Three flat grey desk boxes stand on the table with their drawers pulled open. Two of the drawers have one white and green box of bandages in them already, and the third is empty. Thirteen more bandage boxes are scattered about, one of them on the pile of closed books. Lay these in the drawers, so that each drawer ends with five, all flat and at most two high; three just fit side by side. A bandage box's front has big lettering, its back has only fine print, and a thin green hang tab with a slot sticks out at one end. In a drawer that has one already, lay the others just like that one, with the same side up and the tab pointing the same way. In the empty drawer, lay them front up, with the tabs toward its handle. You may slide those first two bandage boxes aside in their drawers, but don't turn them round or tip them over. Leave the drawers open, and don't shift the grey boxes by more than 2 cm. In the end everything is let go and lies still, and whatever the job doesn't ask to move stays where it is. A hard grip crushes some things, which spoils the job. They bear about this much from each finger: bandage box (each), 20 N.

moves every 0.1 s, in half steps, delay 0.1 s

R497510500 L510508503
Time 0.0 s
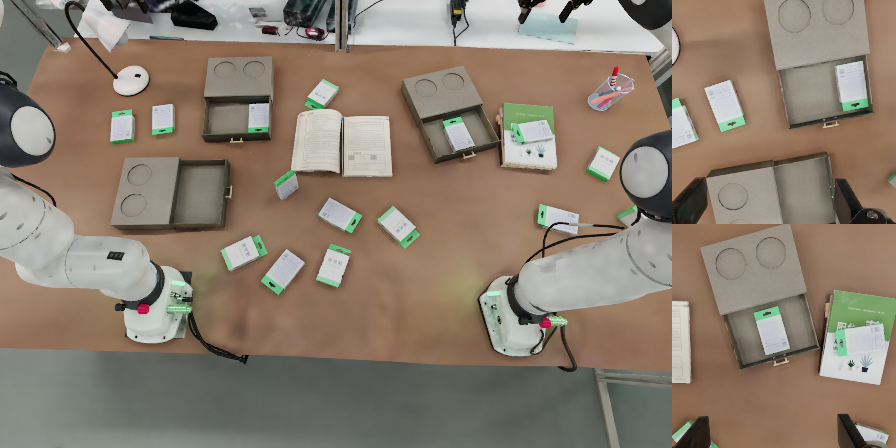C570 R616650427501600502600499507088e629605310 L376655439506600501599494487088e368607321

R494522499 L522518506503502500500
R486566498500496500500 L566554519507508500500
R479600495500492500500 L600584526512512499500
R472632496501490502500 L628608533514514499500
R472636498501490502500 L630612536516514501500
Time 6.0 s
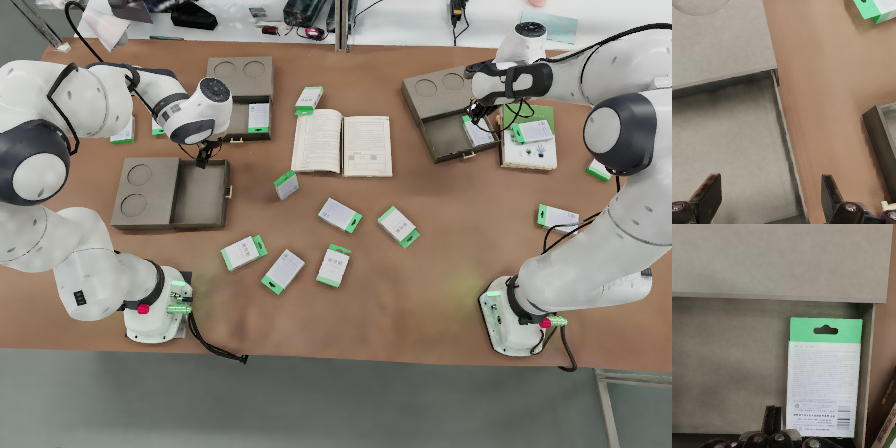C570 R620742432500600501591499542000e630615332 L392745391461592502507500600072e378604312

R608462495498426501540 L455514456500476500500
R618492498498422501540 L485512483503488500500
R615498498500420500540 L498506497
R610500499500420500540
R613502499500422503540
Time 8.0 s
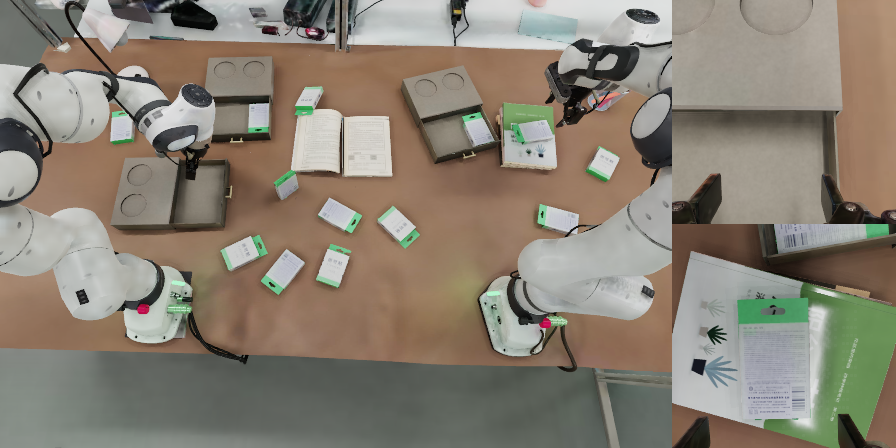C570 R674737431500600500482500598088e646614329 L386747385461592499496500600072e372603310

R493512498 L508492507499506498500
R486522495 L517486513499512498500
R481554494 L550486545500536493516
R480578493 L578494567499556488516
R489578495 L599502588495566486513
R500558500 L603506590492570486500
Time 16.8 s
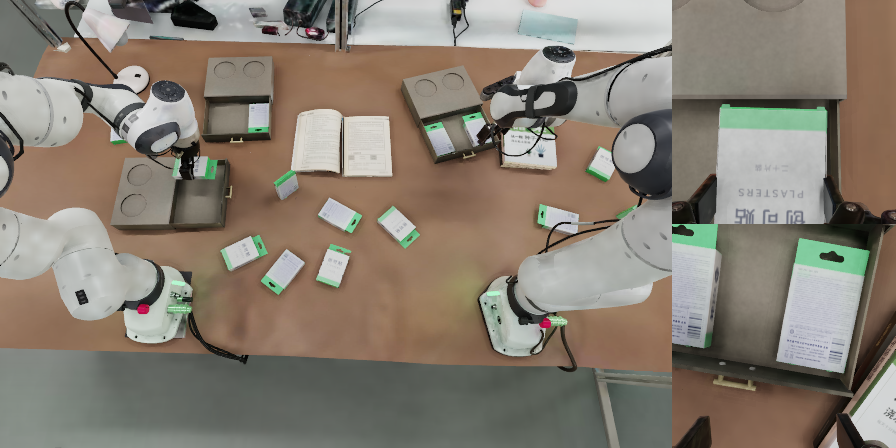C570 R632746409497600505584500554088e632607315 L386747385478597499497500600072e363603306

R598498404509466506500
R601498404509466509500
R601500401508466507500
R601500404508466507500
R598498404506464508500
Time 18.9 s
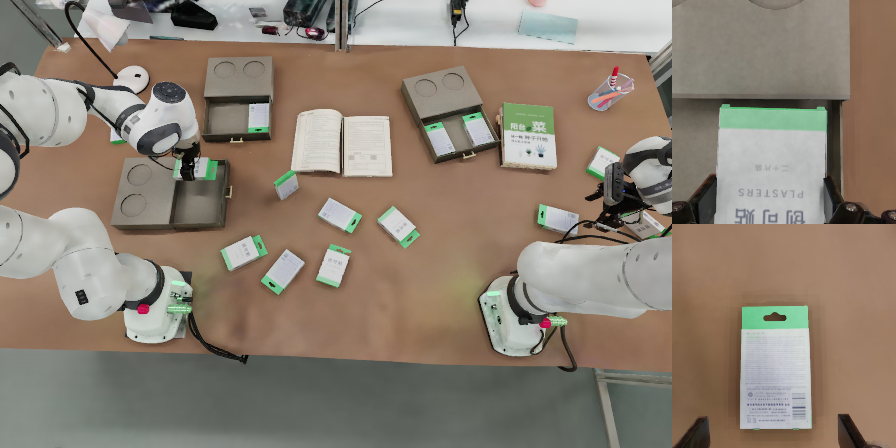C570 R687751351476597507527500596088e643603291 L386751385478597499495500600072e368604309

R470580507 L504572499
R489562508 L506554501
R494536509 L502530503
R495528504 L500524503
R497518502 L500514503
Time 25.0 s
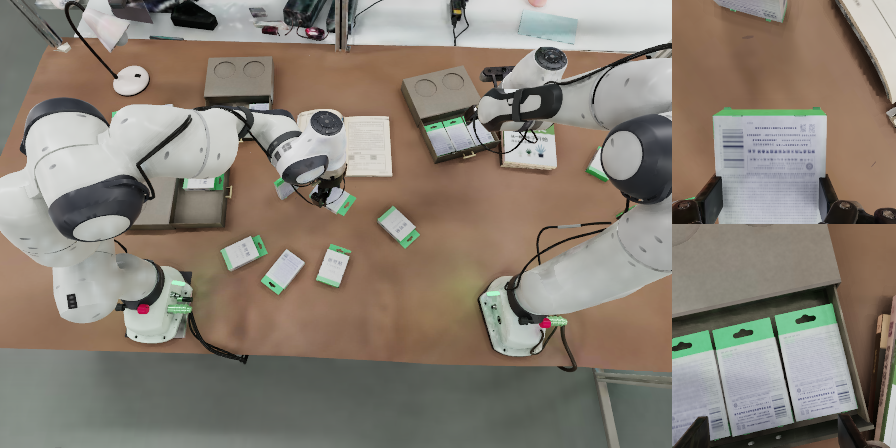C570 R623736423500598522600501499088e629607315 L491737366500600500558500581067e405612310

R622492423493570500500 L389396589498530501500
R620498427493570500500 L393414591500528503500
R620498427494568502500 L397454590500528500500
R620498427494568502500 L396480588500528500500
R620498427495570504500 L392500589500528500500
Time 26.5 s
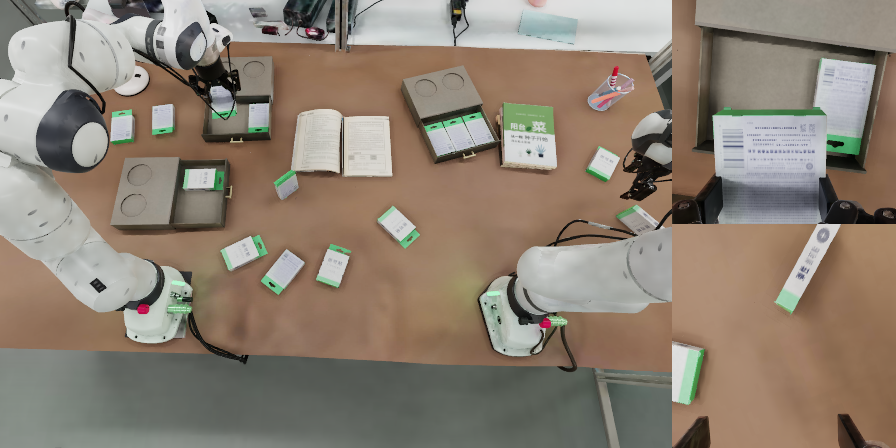C570 R720735364504600499454500411088e646603296 L405732439500600500599500514067e386614330

R614500436502566506500 L441600565500518500500
R585502453502548506500 L478562534500510500500
R557502473502530503500 L493534515
R521500495501514502500 L504504502
R509500499
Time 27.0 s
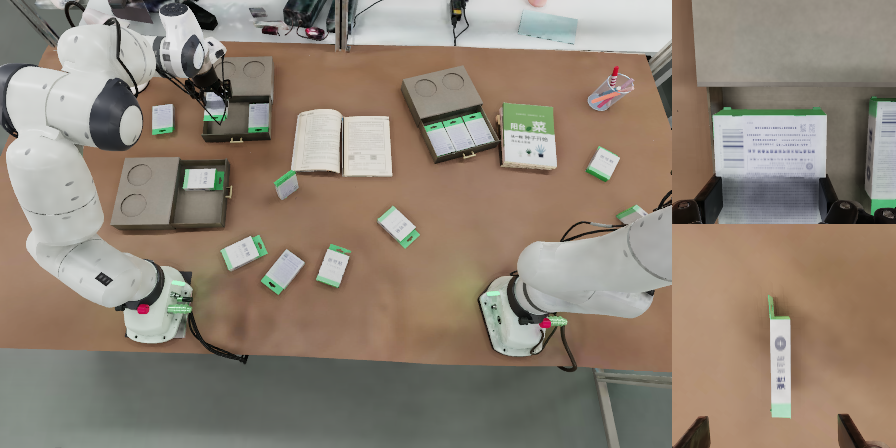C570 R740735353500600500424500436088e651605303 L397748447499600500600501505067e389623343

hold
hold
hold
hold
hold
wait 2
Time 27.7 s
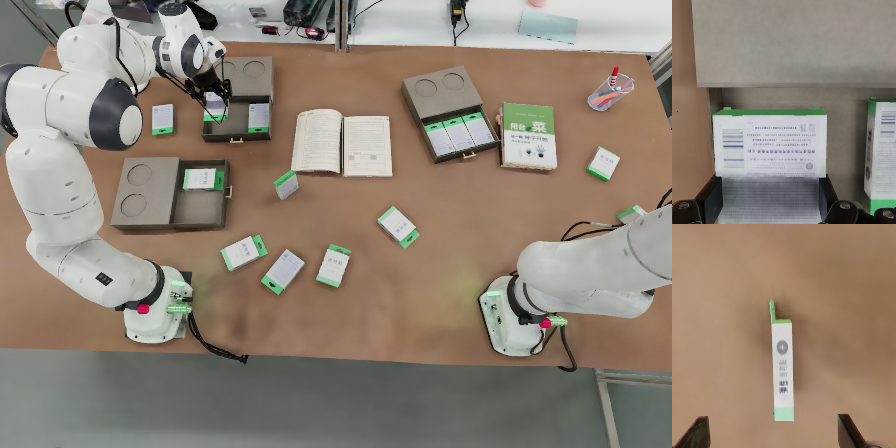C570 R739735353500600499424500435088e651606304 L397748447499600500600501505067e389623343

hold
R502510493500500500466 L502510499
R505520486500500500466 L502520499
R509556481500500500468 L503550500
R510582480502500499478 L503572500502502499500
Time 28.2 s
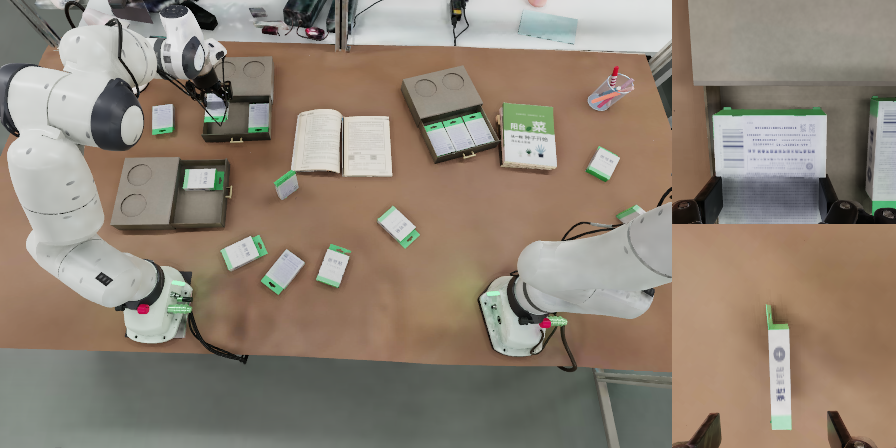C570 R740740351499600499424499435067e653607307 L397751447499600500600501505067e389624345

R509582489502500499488 L501572502
R504558499 L501554502
R499530506 L502528503
R501526502 L502522503
R502520499 L500516503
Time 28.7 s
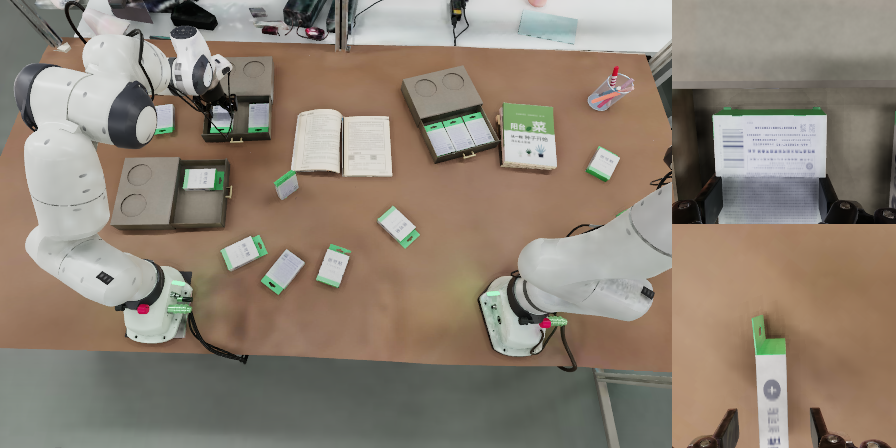C570 R741755349499600500424499436054e658611317 L398765447500600500600500504067e391630349

R501512502 L500510503
R501502502500500500466 L501504502500500500512
R503500500500500500466 L501504502500500500512
R500500500500500500468 L500494500500500500509
R500500500500500500478 L500482500
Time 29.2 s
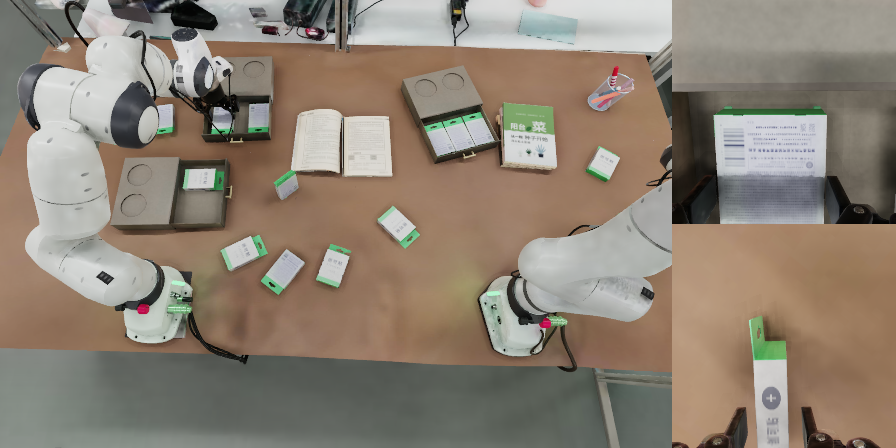C570 R741756349499600500424499436032e659612318 L398765447500600500600500504079e391630350

R500500500502500499487 L503468500
L503464498
R500486500 L523480498498498501460
R500474500 L539496499498498501460
R499450498500496500500 L558504502498500501460
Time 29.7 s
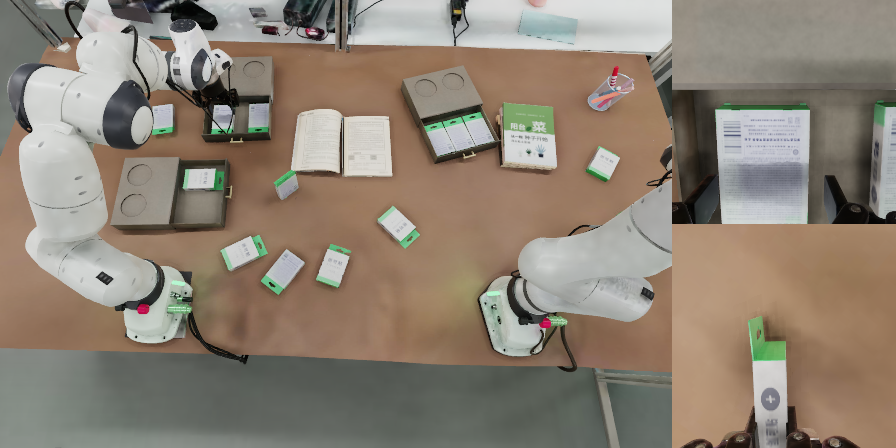C570 R741754350500600501424500435019e658611316 L402759447501600500600499505066e391628348

R498438497498492501500 L564504506500500500460
R498456497498480501500 L550500503500500500460
R498484497497468500500 L532502504500498503467
R500506497499460498500 L511504502500498503476
R501502502502456499500 L504506502500500503485
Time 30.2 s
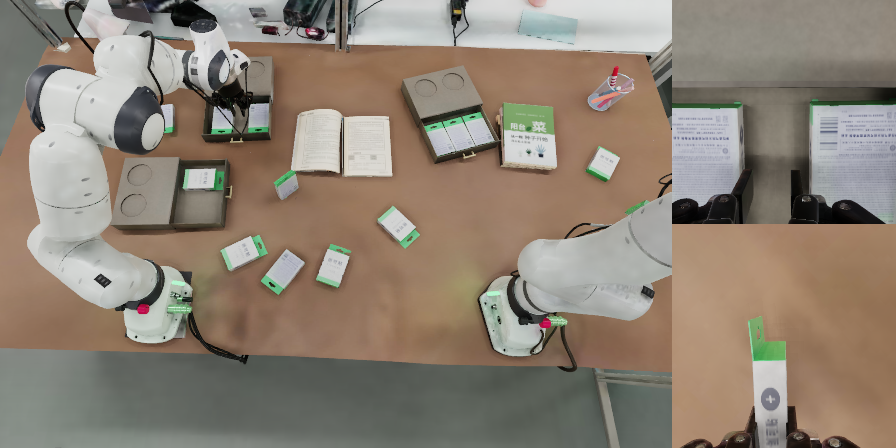C570 R741746349500600499441499419019e654608309 L414759448500600500600500505020e395630348

R494498505512454493500 L497520500500500500494
R485498511522454489500 L497532502
R471500514537458486500 L498530501
R472502516539466489500 L501520502
R481500511530478493500 L501504502
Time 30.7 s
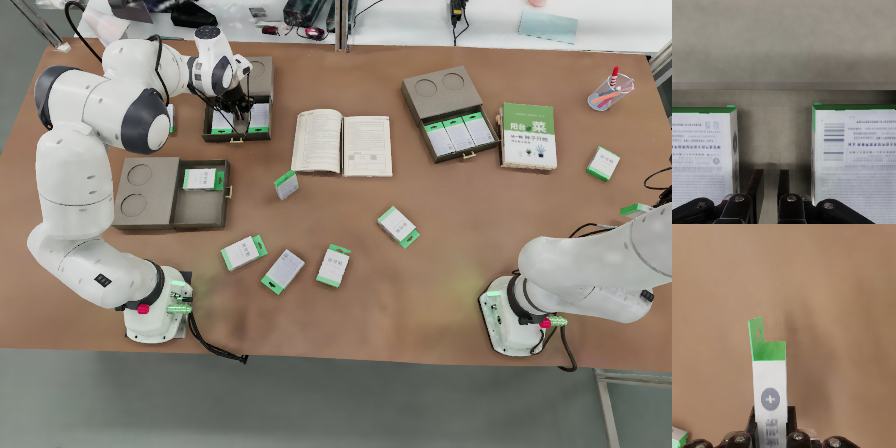C570 R737746352505598521477522405019e653606304 L414764447500600500600500505014e396632350

R479500515532488494500 L496504501500500500522
R475498521537492493500 L490506500500500500522
R479498513531496492500 L493504500500500500518
R479498513533498491500 L493504500500500500531
R473496524541500492500 L490504500500500500523
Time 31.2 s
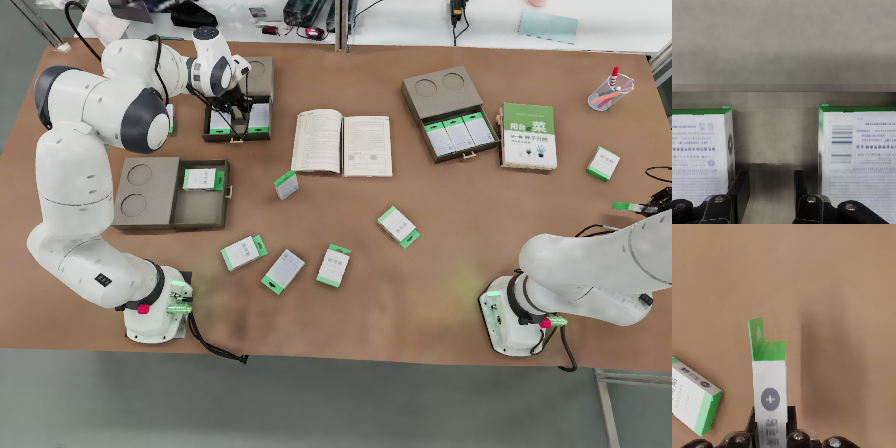C570 R732746356508588547485547413019e651605300 L412765448500600500600500505036e396632350

R467500522550500491500 L492504499500500500522
R469502515549500489500 L496502501500500500514
R473524517543500491500 L502500499500500500505
R475552516537500493500
R489554508522500496500 L500482500
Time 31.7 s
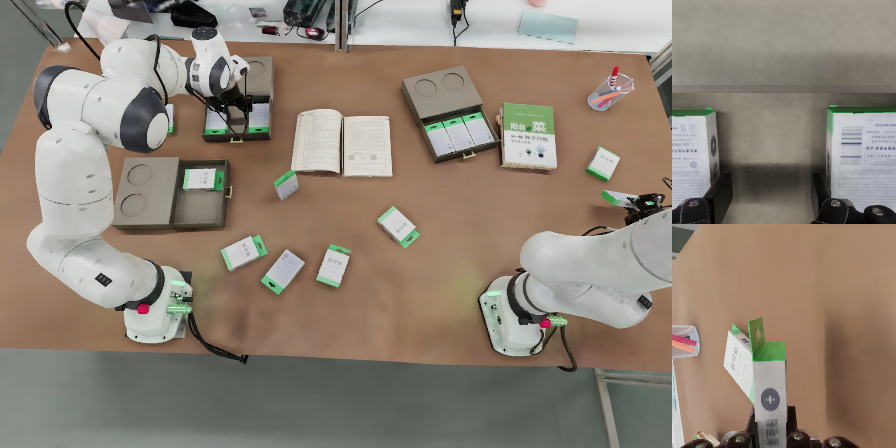C570 R723750361513561578489579440019e655606302 L411765448500600500600500505057e395631349

R499532506510500497500 L500462500
R505514504 L503422490496498501500
R500520503 L504398482493496500500
R497528500 L528404447479484498530
R501522502 L547428419463472497530
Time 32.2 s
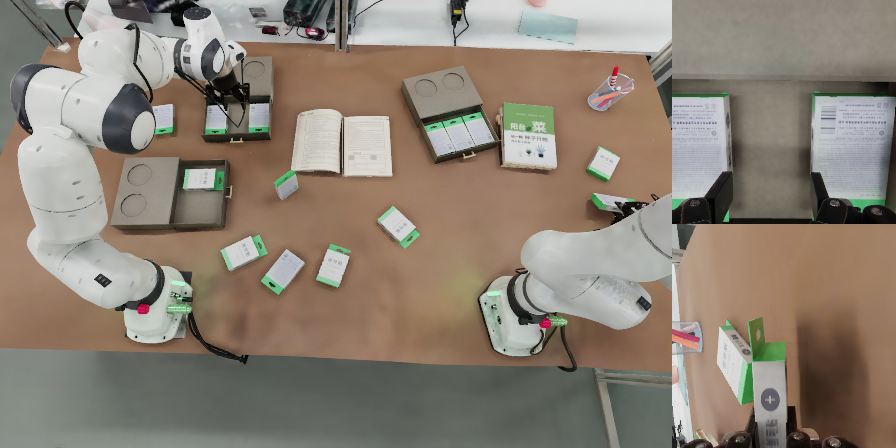C570 R722758362513558581490582443019e663611310 L414745443502600494599499511061e393626345

R503510500 L571470394452466493527
R502504499 L579490388449462488518
R502500499500502500517 L577504382448460483510
R500500500500502500517 L575502386450460479500
R498500497500500500515 L577498385454460474500
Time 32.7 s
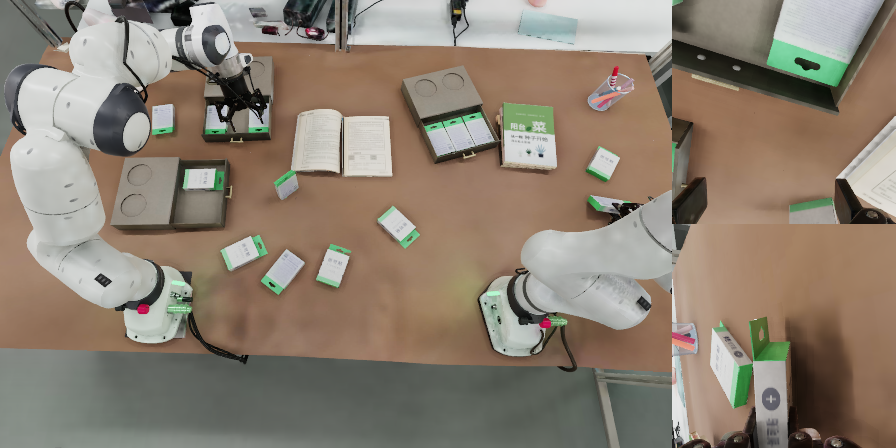C570 R723759362514557581490582444030e665613312 L434741412523585453589500545088e392623343

R497502492500500500506 L579498381454460471500
R496502478 L570498392462464471500
R494504465 L562498408468468474500
R493502460 L535498447483480483500
R494502462 L517500475494490492500
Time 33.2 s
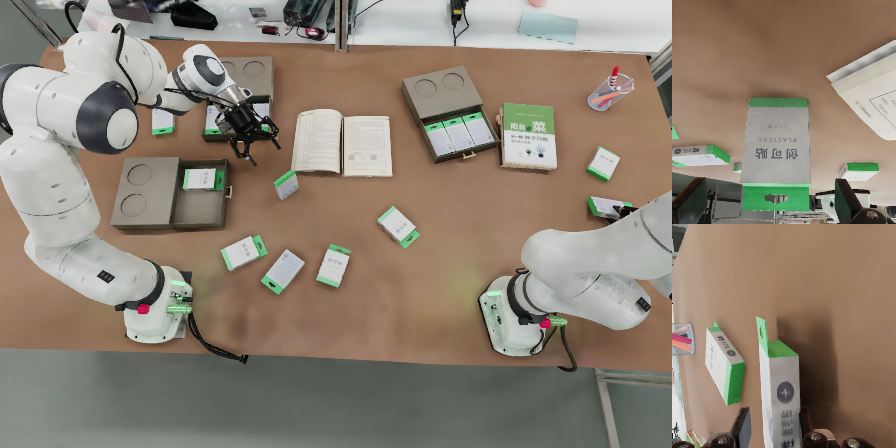C570 R722760356514557581490582443037e666612311 L450741387556558441572500569088e389621342

R495502476 L504498499
R497500485
R496488495
R499478498
R500444500496500501500
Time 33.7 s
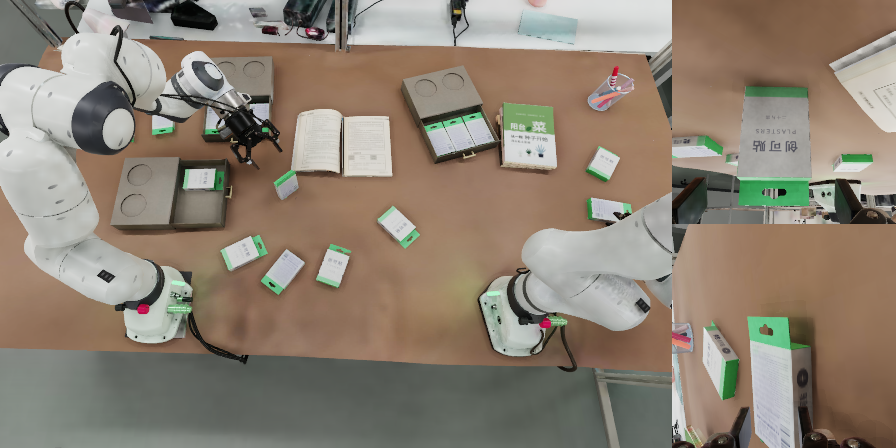C570 R721758353514557581490582444037e663611306 L451740387558558442571499570088e388621341

R498422501493500500500
R496432508478500504540
R490466510468500506540
R491496521455498510540
R495502524454500511540
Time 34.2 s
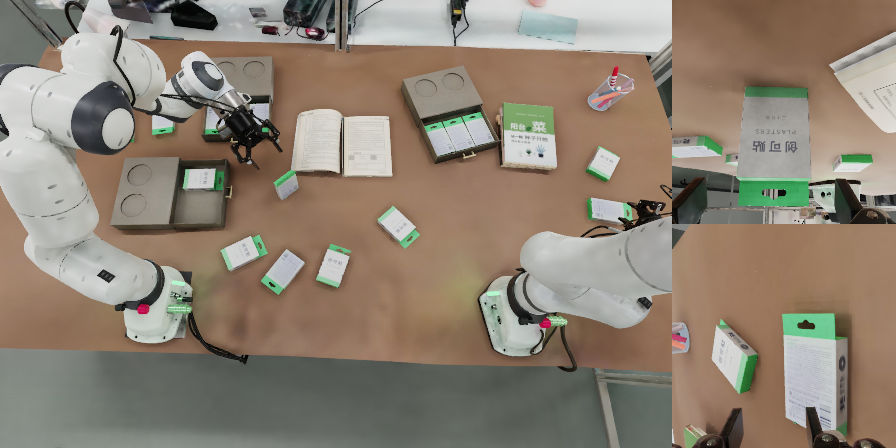C570 R720746355511574567488567427057e649604294 L451740387558558442571500570088e388621341

R499500518453502510531
R494500519454500509522
R495500516453500507513
R496500515450502509505
R497502517444502509500
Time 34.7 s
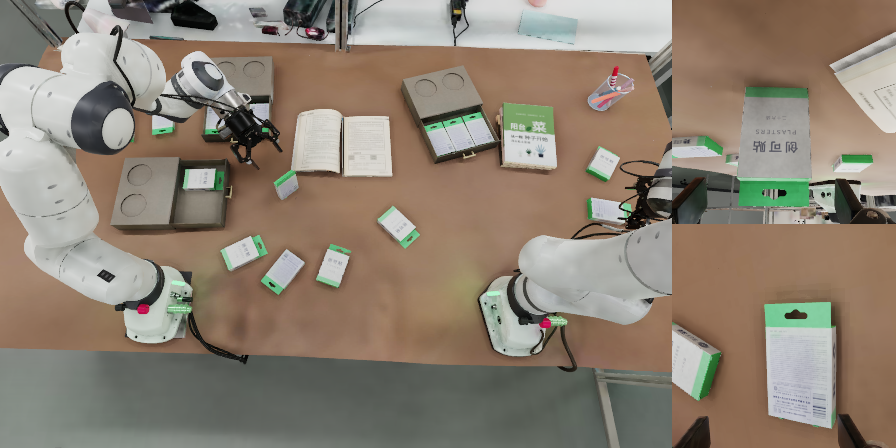C570 R719746360505593535485536408088e646604298 L451740387557558442571500570088e388621341

R497502522440502509500
R499502518443502507500
R503502510446502505500e520510540
R507500502466502500500
R507498502489502498500
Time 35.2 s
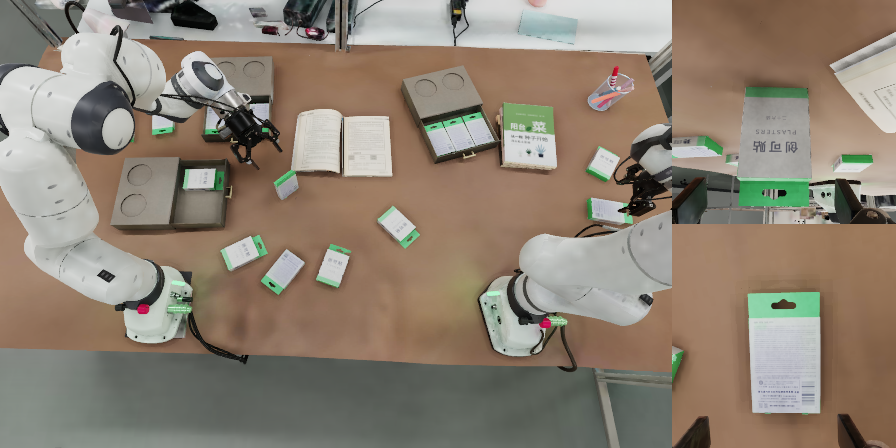C570 R718747364500600499484499401088e649605303 L451740387557558442571500570088e388621341

R501500494
R499500496
hold
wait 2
R506510495 L504510495
R512522493 L507522490
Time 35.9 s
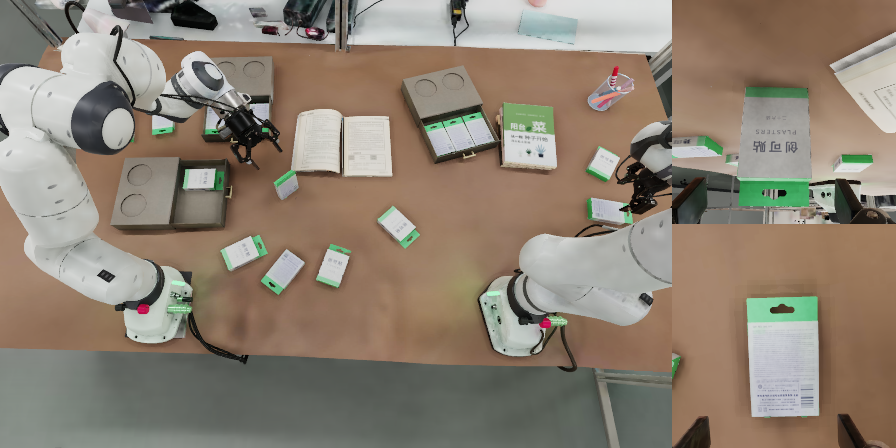C570 R718747363500600500483500401088e651606306 L451741387557558442571500570088e389621342

R520558490 L524548472499502498500
R526584491 L539564459
R516582495 L543558457
R508560504 L535538467
R499532508 L522516479
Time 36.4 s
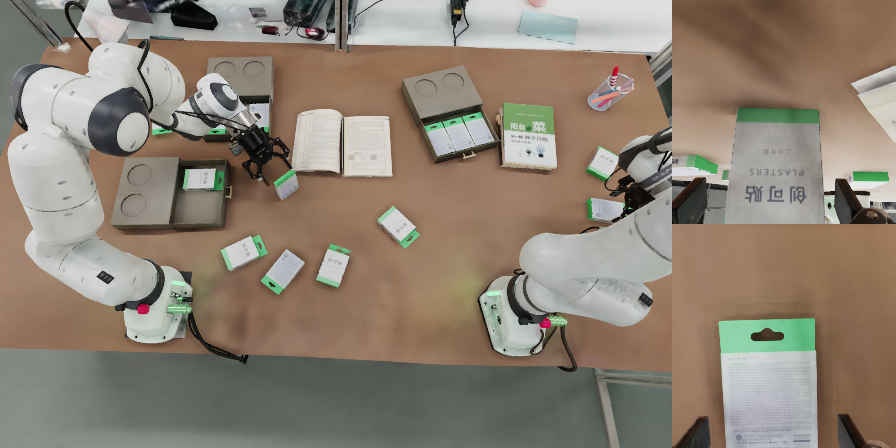C570 R722764361501600499483499401088e657611316 L459754378557557441572500569088e393625344

R501528502 L515514484
R503520500 L512512489
R501514504 L508506494
R501504504501500502479 L503502498500500500484
R501504502501500502479 L502502499500500500484
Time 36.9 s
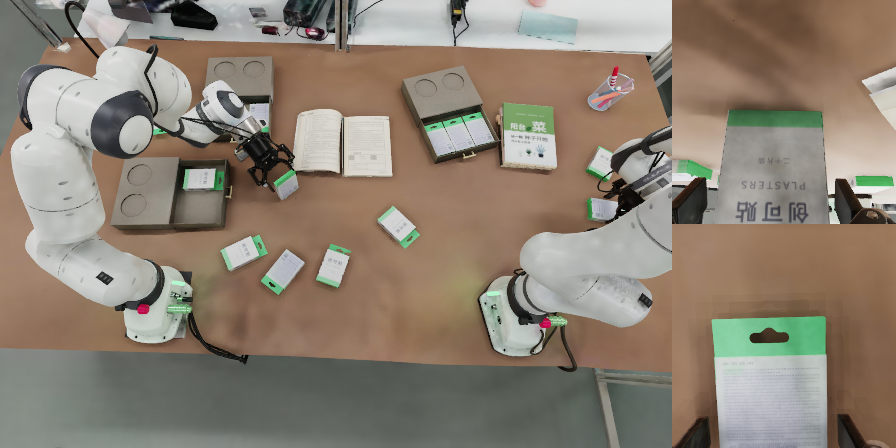C570 R722768361500600500483500401086e660613319 L461756375557557441572500569085e394625344

R503502500501500502481 L502502499500500500487
R501502502500500500491
R498492501 L500490500
R498482501 L500480500
R495442504500498500500 L496440498501500502500
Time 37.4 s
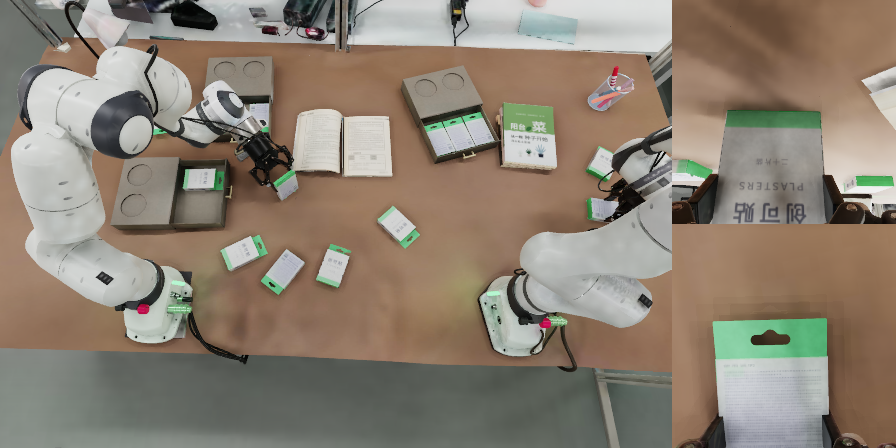C570 R722766362500600500483500401067e658612317 L462754375557557441572500569072e392622340

R491410504500496500500 L491410494504498505500
R456400527498478501500 L463408490515490517500
R424416545498460501500 L439428480524482527500
R396458571500446500500 L414468471533474538500
R389484576500438500500 L406490470536470543500
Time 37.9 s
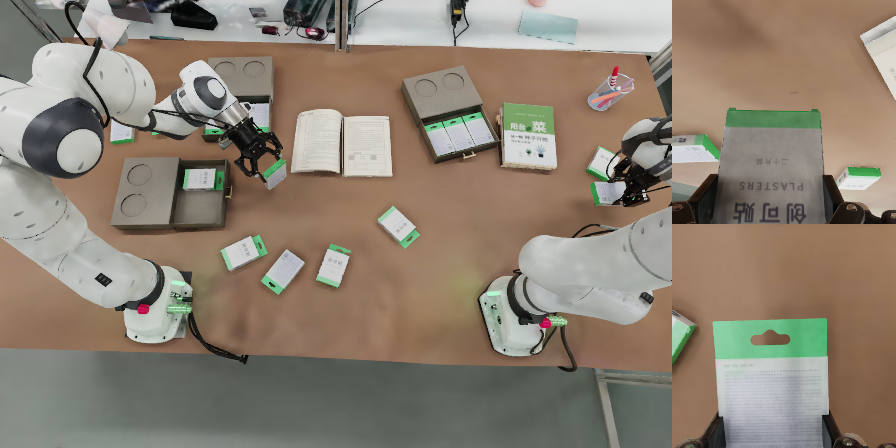C570 R709746372500600500512500401067e647605306 L451736374551575458563501578072e382609320

R386502578500436500500 L402506470534468547500
R389500581500438500500 L402504470531468549500
R390498580500438500500 L400500472527470554500
R391500582500436500500 L398500473526470556500
R390500583500438500500 L395500475521468556500
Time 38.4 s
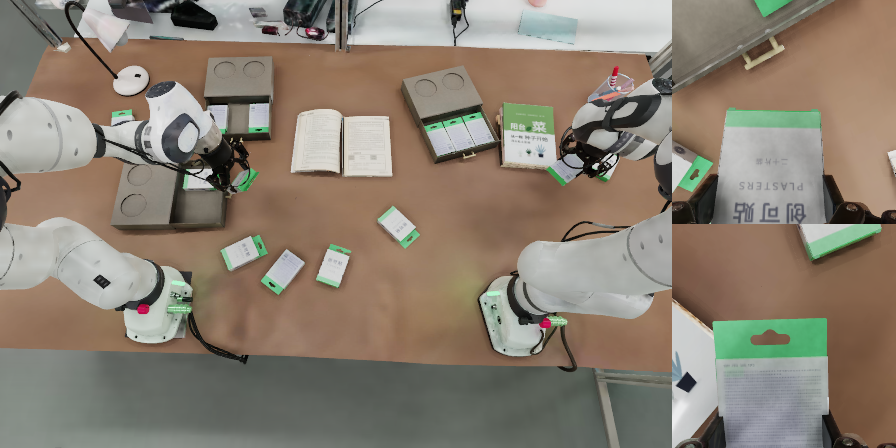C570 R678746393501600500568500426067e641605310 L425737367517598493538500593072e368602290

R390502583498438501500 L396500477519468556500
R390500583498436501500 L398498476514468559500
R391500585500438500500 L399498477512468561500
R391500582500438500500 L402504478508470559500
R390500580498436501500 L405510478507472557500
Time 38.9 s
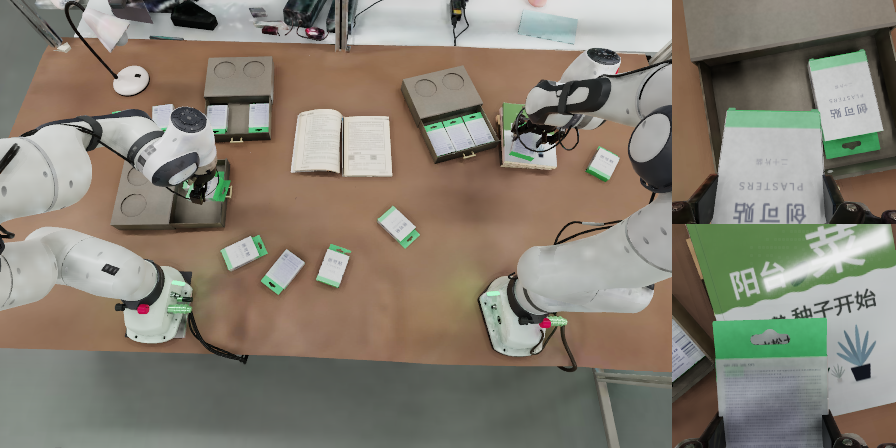C570 R647746415501600501598499478067e637609321 L398737360465593503508500600072e371603280

R393500584498438501500 L431536484502478543500
R394500585500440500500 L454560491501486529500
R417506566500452500500 L479552498498492511500
R438510548498464501500 L492528503
R478512524498482501500
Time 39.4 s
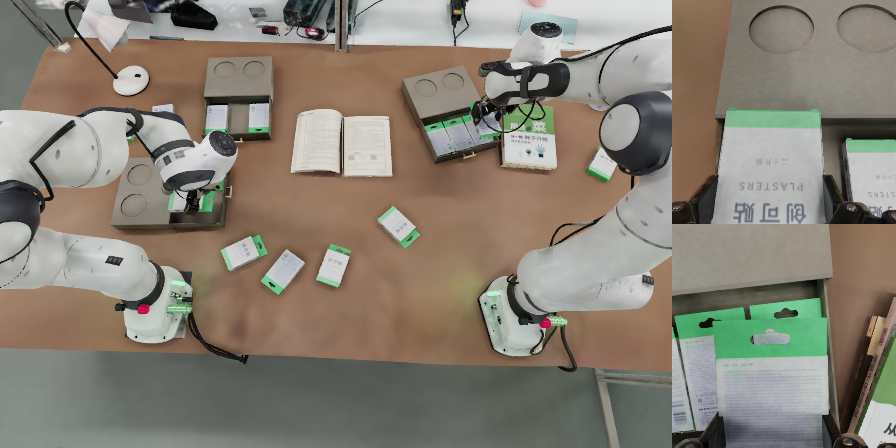C570 R622747433500600500596500528067e634615332 L388747358445583497496501600072e378602293

R494508509 L496498498
L495500496
L496500498
L496500498
hold
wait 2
